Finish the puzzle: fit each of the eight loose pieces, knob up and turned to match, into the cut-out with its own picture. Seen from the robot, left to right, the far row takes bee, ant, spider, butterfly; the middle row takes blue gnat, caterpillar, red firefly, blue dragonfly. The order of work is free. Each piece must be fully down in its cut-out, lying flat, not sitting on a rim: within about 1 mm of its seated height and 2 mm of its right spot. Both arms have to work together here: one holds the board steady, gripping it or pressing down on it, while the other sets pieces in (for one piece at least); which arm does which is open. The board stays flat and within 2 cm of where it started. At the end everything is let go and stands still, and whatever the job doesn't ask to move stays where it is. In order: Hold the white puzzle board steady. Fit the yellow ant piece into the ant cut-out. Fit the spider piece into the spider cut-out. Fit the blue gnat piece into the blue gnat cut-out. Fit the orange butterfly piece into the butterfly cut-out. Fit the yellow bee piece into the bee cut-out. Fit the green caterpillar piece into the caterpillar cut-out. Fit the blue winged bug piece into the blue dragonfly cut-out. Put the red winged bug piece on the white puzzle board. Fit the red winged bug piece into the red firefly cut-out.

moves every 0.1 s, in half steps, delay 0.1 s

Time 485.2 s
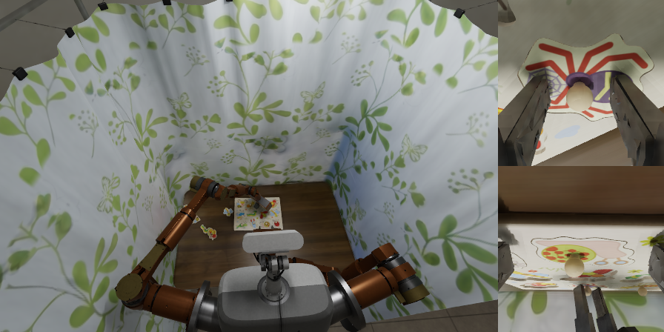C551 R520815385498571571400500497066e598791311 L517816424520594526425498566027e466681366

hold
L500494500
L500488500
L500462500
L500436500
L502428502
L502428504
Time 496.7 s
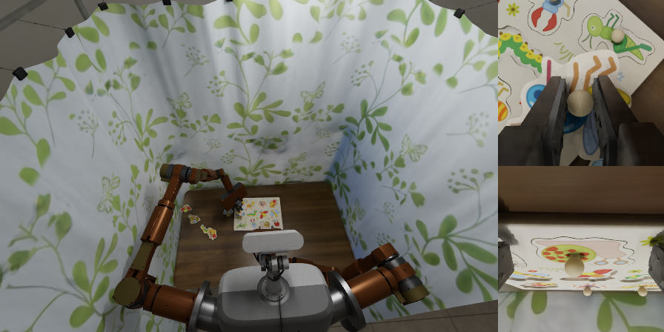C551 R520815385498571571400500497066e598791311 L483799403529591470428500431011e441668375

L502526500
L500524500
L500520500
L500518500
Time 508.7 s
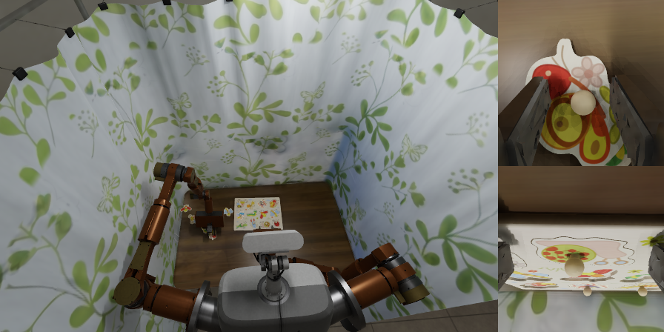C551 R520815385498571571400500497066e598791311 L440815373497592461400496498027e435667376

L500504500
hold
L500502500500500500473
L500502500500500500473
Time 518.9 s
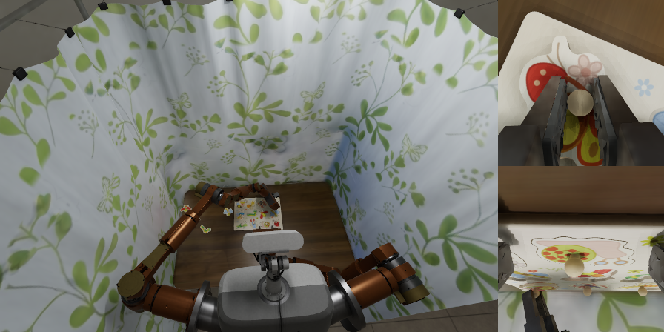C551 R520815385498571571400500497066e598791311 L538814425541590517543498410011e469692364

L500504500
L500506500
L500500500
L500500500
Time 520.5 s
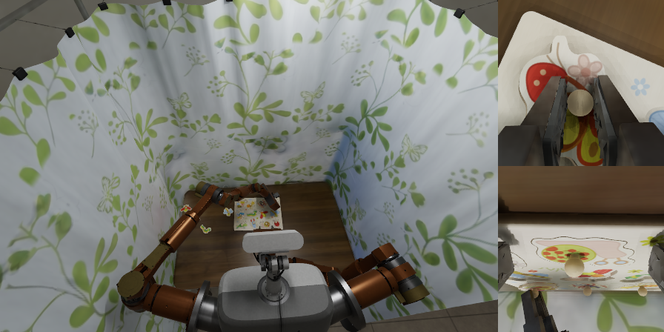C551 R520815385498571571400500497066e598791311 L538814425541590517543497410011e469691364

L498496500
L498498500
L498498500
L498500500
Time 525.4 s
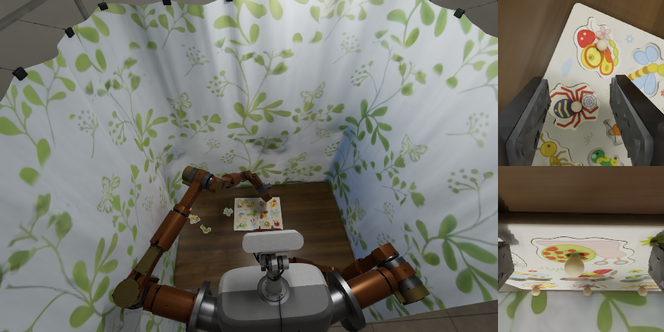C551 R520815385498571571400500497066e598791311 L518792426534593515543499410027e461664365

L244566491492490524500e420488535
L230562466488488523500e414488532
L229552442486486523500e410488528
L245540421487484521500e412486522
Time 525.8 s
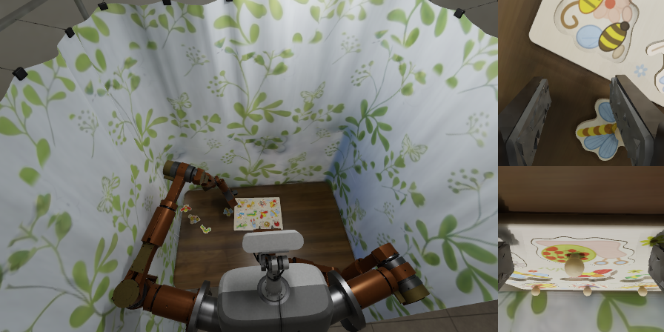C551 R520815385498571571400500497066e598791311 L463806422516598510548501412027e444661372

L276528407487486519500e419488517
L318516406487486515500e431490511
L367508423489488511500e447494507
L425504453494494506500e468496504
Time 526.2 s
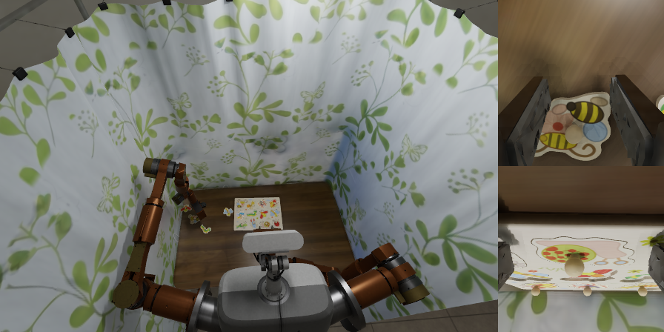C551 R520815385498571571400500497066e598791311 L414812400501600500558500419027e428659375

L475500482e488498501
L494500498
hold
hold
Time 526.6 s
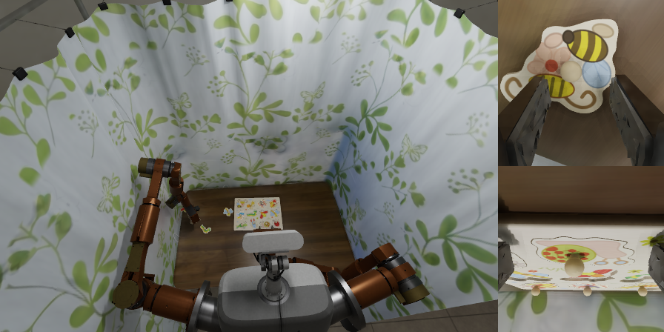C551 R520815385498571571400500497066e598791311 L411812398500600500558500419027e425659376

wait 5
L502510506500498500500
L501520510
L499520508500498500500
L500518504
L500516500
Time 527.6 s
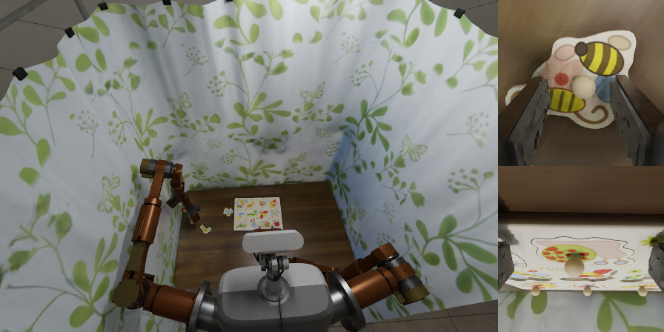C551 R520815385498571571400500497066e598791311 L411815401500600500559500419027e425662377

L500510498
L498506500
L498504500
L500502500
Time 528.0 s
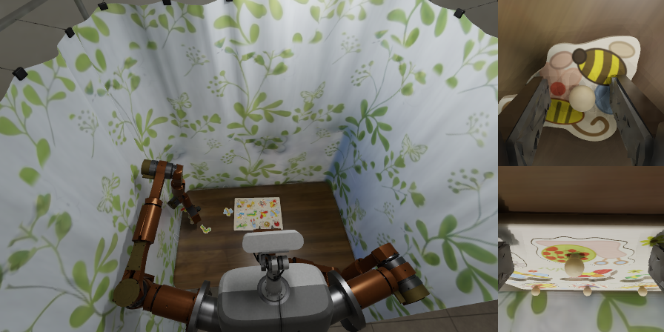C551 R520815385498571571400500497066e598791311 L411817401501600500559500419027e425664377

L500502500498500500473
L500502498500500500473
L500500498500500500490
L498500500500500500490
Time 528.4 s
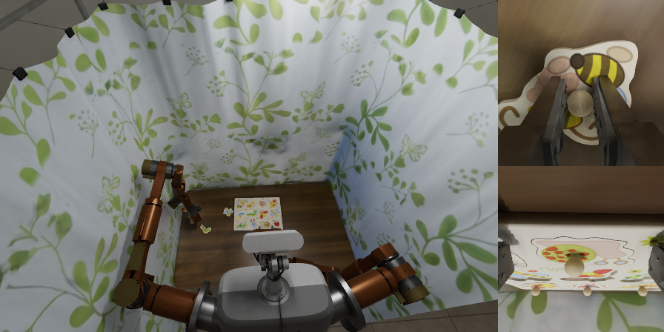C551 R520815385498571571400500497066e598791311 L411817401501600500559500419011e425664377

L500502500500500500490
L500494500
L500488500
L500458500
L500428500
L502418504
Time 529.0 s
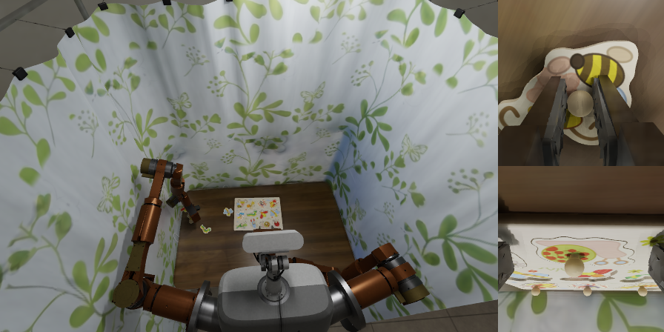C551 R520815385498571571400500497066e598791311 L411811400501600500560499420011e426659375

L502418504
L502454502
L502488502
hold
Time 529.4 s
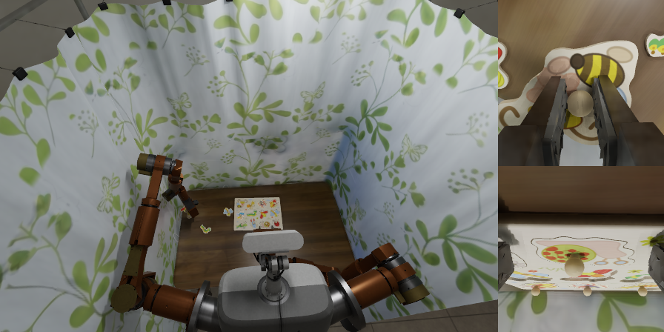C551 R520815385498571571400500497066e598791311 L411798401501600500559500420011e430649371

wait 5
L508502505500506500490e506504500
L529506518500524498490e514510503
L556514532498548498490e522520503
L582520539498570496490e532530506
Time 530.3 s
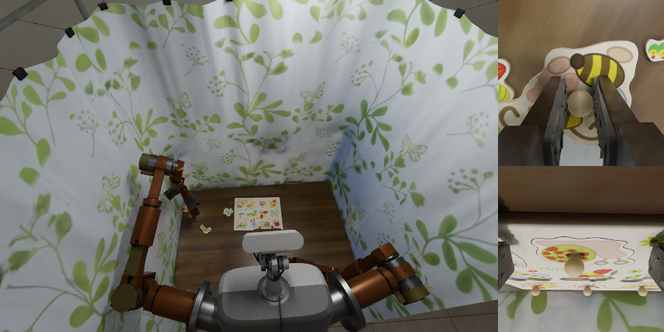C551 R520815385498571571400500497066e598791311 L417800405501600500543499410011e433651371

L603524543498586496490e538536507
L617528542498596496490e542542505
L628528539500604496490e546548503
L630526535500604498490e548550501
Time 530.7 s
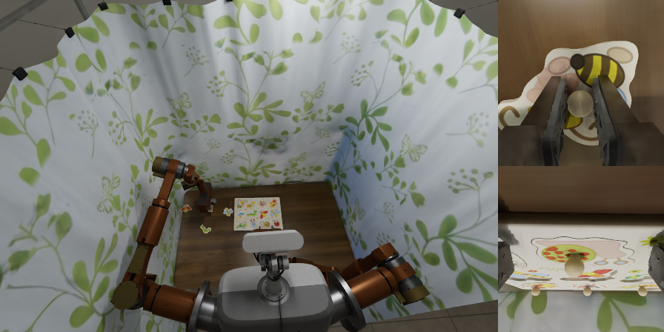C551 R520815385498571571400500497066e598791311 L438804413504600497481498402011e440658372

L628524529500604500490e548552499
L621520524502600500490e544550497
L611516521502590500490e540548495
L595512518504578502490e534542494
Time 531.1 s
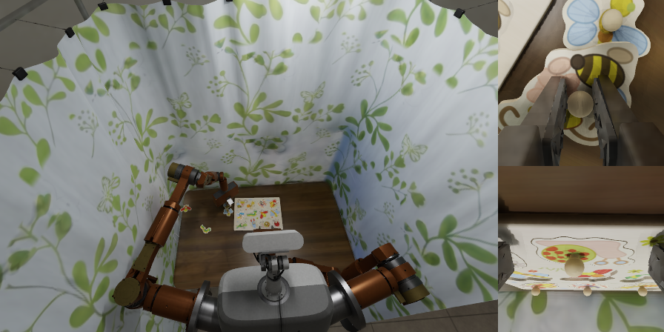C551 R520815385498571571400500497066e598791311 L465808420501600497417499444011e449669372

L577510513504562502490e528534494
L557506510502546502490e522526495
L532502504502526502490e512514497
L512502501502508500490e504504498
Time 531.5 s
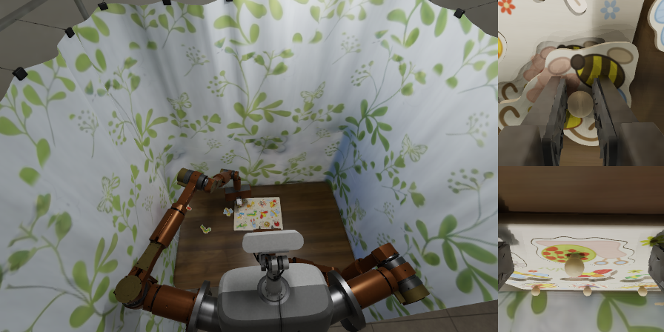C551 R520815385498571571400500497066e598791311 L480810423499600499401499483011e455675371

hold
hold
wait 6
L500504500
L500506500
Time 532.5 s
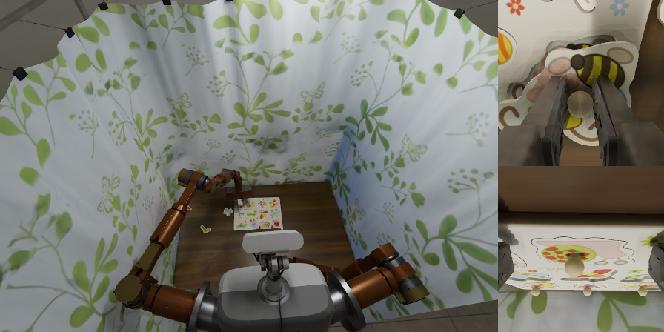C551 R520815385498571571400500497066e598791311 L481810423499600500401499486011e456676371

L500508500
L500508500
L500506500
L500506500
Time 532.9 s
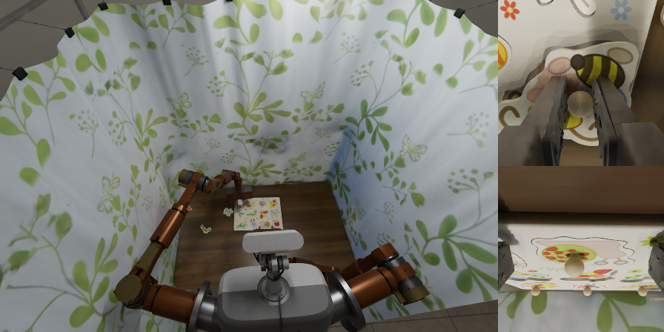C551 R520815385498571571400500497066e598791311 L481812423499600499401499486011e456677371

L500506500
L500506502
L502504502498500500490
L500504500
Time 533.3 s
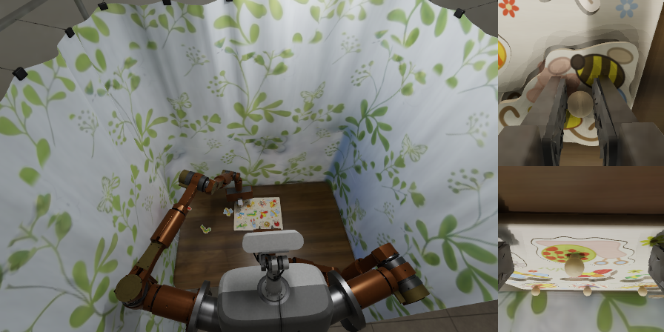C551 R520815385498571571400500497066e598791311 L481813423499600499401499486011e455679371

L500506498
L500506500
L500506500
L500504500
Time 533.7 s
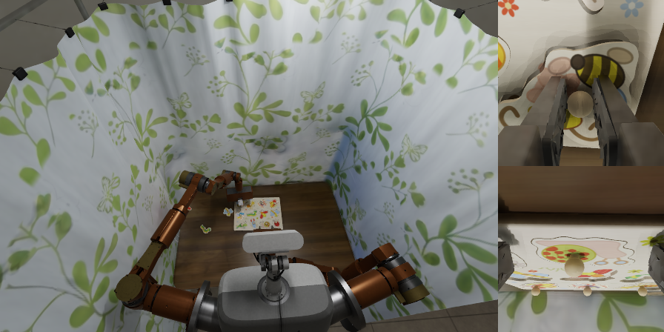C551 R520815385498571571400500497066e598791311 L481814423499600499401499486011e455680371

L500504500
L500506500
L500504500
hold
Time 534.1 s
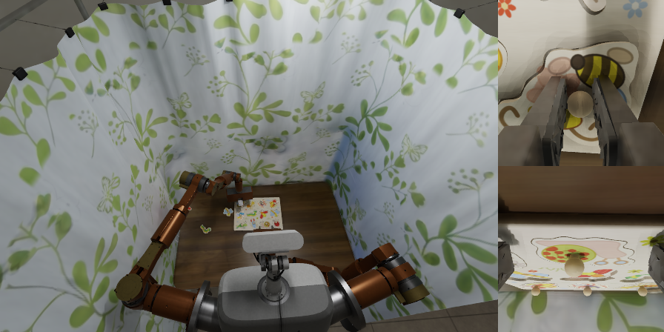C551 R520815385498571571400500497066e598791311 L481815423499600499401499486011e455681371

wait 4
L502500500
hold
hold
L500502500
L500504500
hold
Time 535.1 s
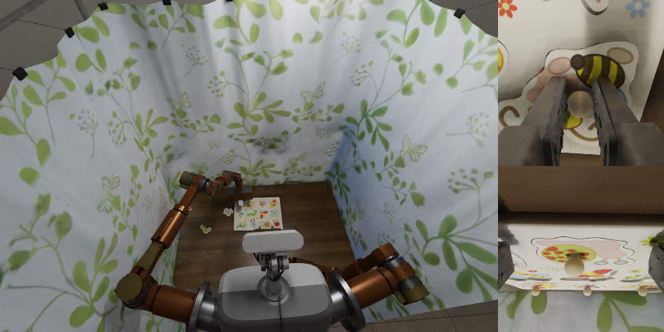C551 R520815385498571571400500497066e598791311 L482815423499600499401499486011e456681371

L500504500
L502506500
L500500500
L500500500
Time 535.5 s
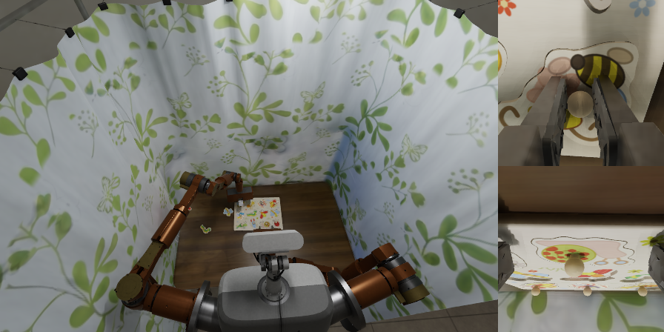C551 R520815385498571571400500497066e598791311 L482816423499600499401499486011e456682371

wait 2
L500500500500500500517
L500500500500500500517
L500500500500500500506
hold
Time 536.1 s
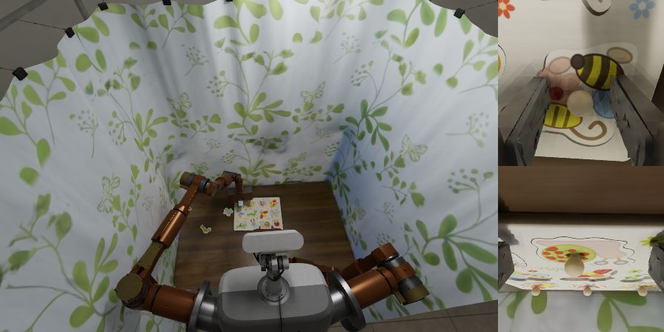C551 R520815385498571571400500497066e598791311 L482816423499600499401499486027e456682371

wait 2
L500494500
L500488500
L500458500
L500428502
L502418504
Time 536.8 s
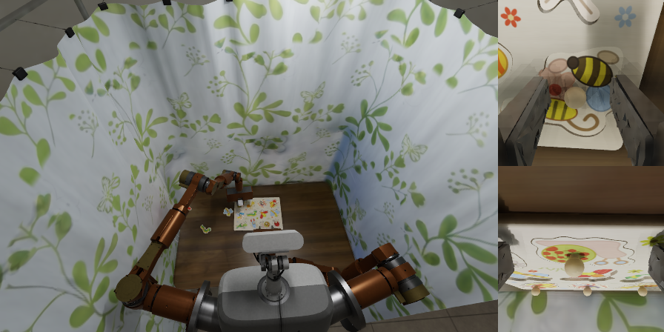C551 R520815385498571571400500497066e598791311 L481810422498600498401498486027e456677371

L502418502
L500452502
L500486502
L500500500
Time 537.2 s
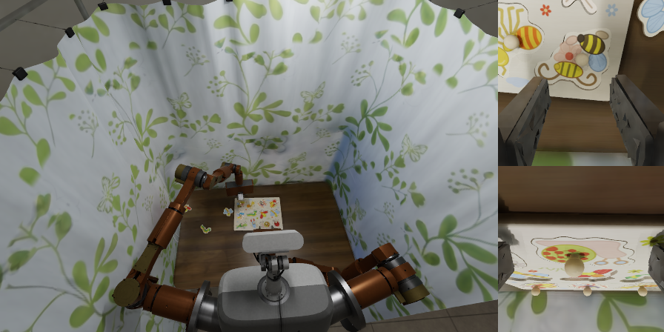C551 R520815385498571571400500497066e598791311 L482797423499600499401499486027e456666368

hold
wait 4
L483508491496500500500e492500503
L434526468486498501500e471500514
L380542436476494500500e444500524
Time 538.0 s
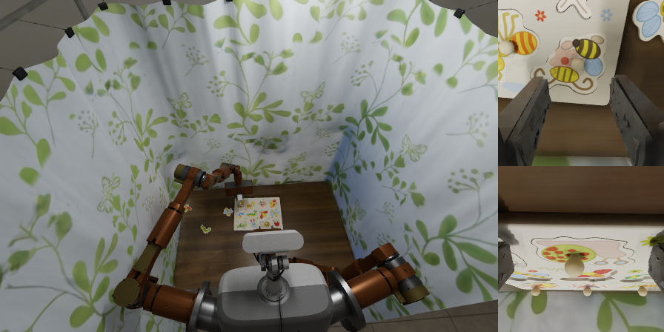C551 R520815385498571571400500497066e598791311 L479798421499600496401499486027e453666369

L344550405468492498500e424500529
L333546383464490494500e412500530
L344536371464486492500e408502526
L370522377471484490500e414502520
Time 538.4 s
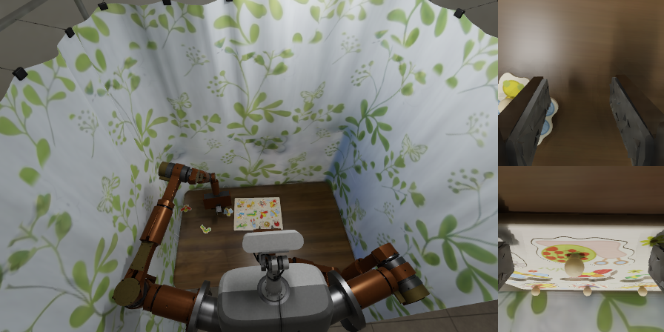C551 R520815385498571571400500497066e598791311 L447808400503596472402498482027e438666375

L407512398477486490500e431500513
L448504436486490493500e455502507
L481500479496496498500e482500503
hold
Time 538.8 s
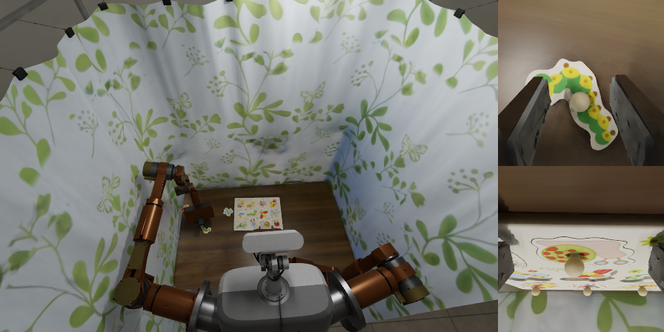C551 R520815385498571571400500497066e598791311 L428810381511590459404500474027e425667378

hold
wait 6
L500512504500498500500
L499524508500496500500
L500524506
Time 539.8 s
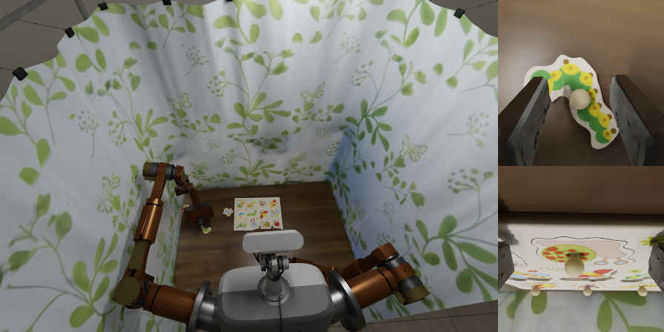C551 R520815385498571571400500497066e598791311 L429813382511591459404500473027e425668378

L500518502
L500514500
L500510498
L500508500
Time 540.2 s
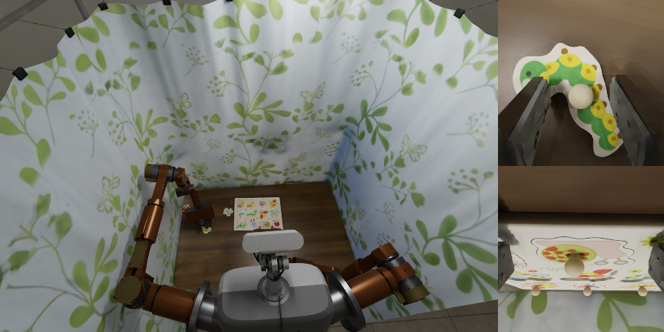C551 R520815385498571571400500497066e598791311 L429815382512590459404500472027e424672379

L500504500
hold
L500500500500500500473
L500500500500500500473
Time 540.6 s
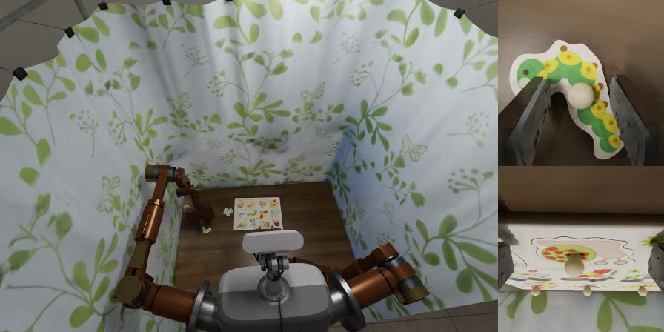C551 R520815385498571571400500497066e598791311 L429816383512591459404500472019e424672379

L500500500500500500490
L500500500500500500490
L500500500500500498490
L500494500
L500488500
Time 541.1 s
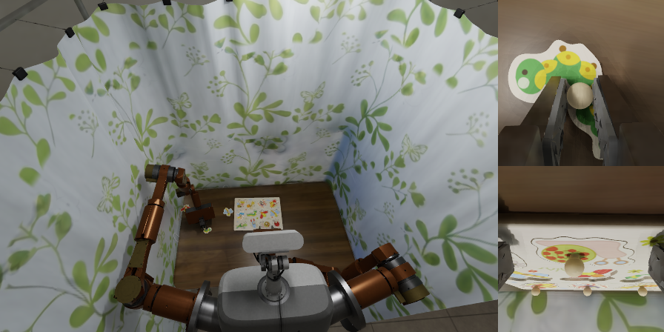C551 R520815385498571571400500497066e598791311 L429816383512590459404500472011e424671379

L498462498
L500436502
L500426504e511436481
L500426502e511436479
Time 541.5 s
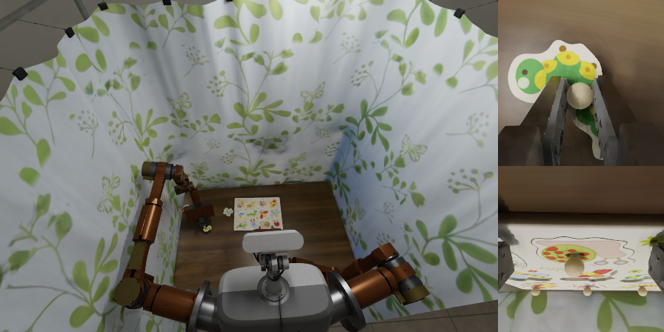C551 R520815385498571571400500497066e598791311 L429805382513590459404501472011e425662377

L498426502
L502426502
L502458504
L500490502
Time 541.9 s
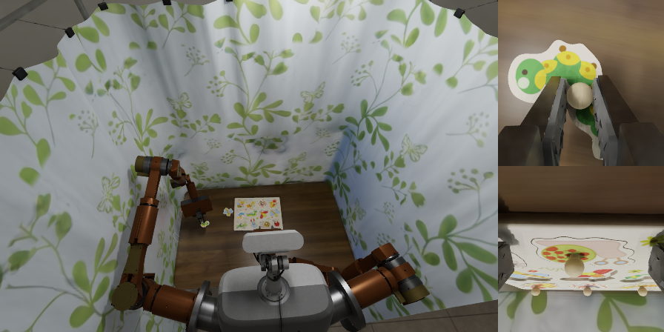C551 R520815385498571571400500497066e598791311 L429792383513590459404501472011e425652373

hold
hold
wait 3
L506502504500498502490e504502500
L521508513502492502490e510508503
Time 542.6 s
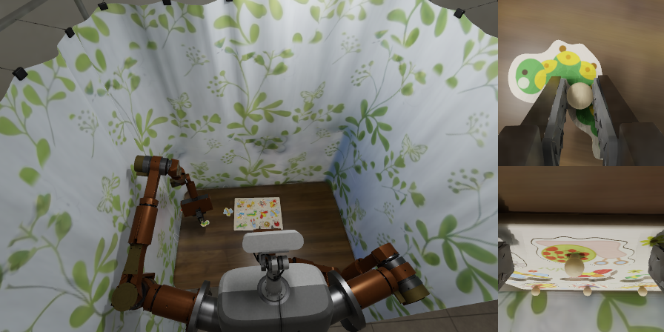C551 R520815385498571571400500497066e598791311 L429791383513590459404501471011e426651373

L542518525504486502490e518516503
L562528536506478504490e524524506
L579534543506472504490e528532508
L595536544506468504490e532536506
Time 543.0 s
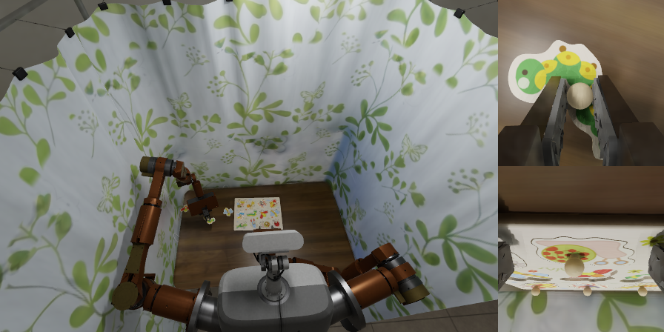C551 R520815385498571571400500497066e598791311 L442797391516592465410498456011e431656374

L609536543506464502490e536540506
L621536542504462500490e538542505
L626534538502460498490e538546505
L628530531500458496490e536544502
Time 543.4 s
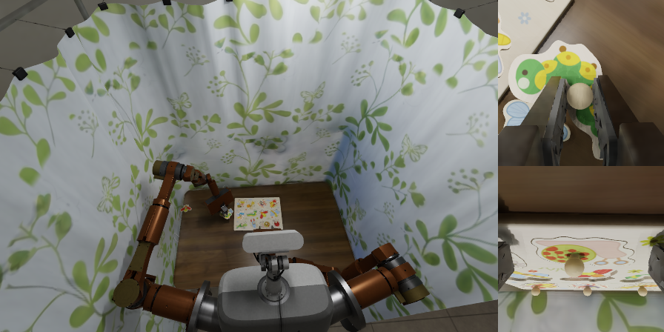C551 R520815385498571571400500497066e598791311 L467804400524594474428499431011e438664375

L625526526498458494490e534542500
L617520520497462492490e532540498
L601516515494466494490e528536498
L584512510494472494490e522530497
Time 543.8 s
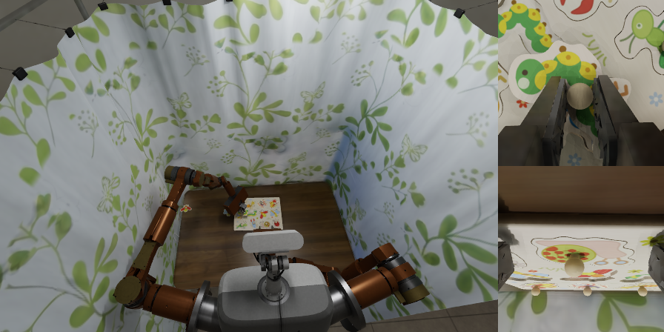C551 R520815385498571571400500497066e598791311 L490808405534592480449500414011e444672375

L562508506496480496490e516522497
L536504504498488498490e510512499
L514500501e504504500
hold
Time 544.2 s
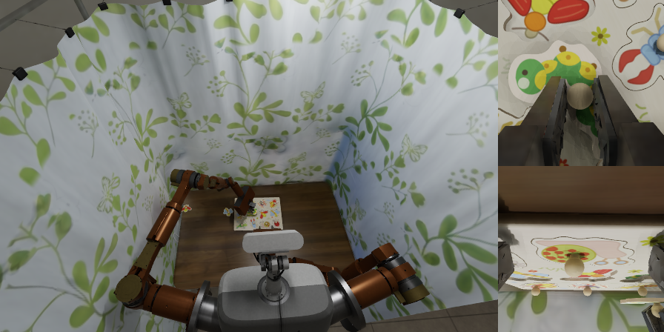C551 R520815385498571571400500497066e598791311 L501809407539591483461500408011e448676374

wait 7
L500504500
L500508500
L498508498
L500508498
L500506500498498500490
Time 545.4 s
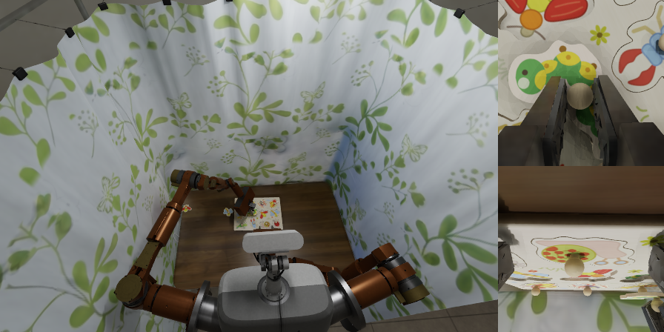C551 R520815385498571571400500497066e598791311 L501811406539591483461499408011e448677374

L500506500
L500506500
L498506498e512504495
L500504498e514504495
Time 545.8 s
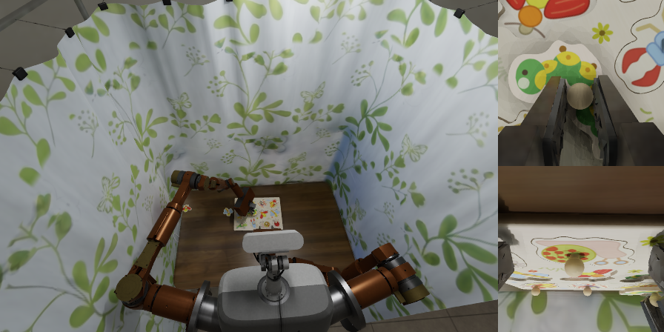C551 R520815385498571571400500497066e598791311 L501812407539590483462499407011e448678375

L500504500
L500504500
L500506500
L500506500
